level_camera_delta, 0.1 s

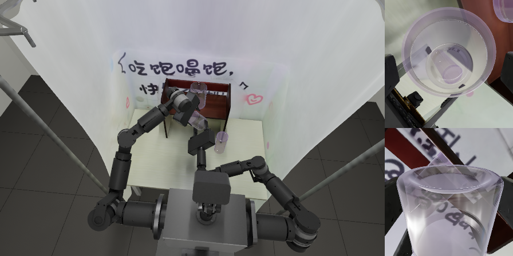R 70 1013 705, 1 8 100, -69 72 -5, 72. L 27 946 716, 31 91 28, 49 -40 78, 85. Camera 1310, 2 83 56, 100 -2 0

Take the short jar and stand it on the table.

R498498499500500500496 L508522507499500501501
